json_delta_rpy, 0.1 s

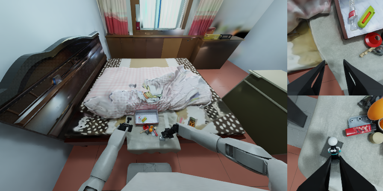R 406 -167 21, -14 45 -88, 96 29 0, 21. L 480 222 94, 36 -9 -93, -26 -97 0, 50. Base. Camera 160 58 991, 66 0 -75, 0 -100 -1

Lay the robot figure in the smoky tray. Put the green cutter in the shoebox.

{"right": {"grip": 0.42}, "left": {"grip": 0.57}}
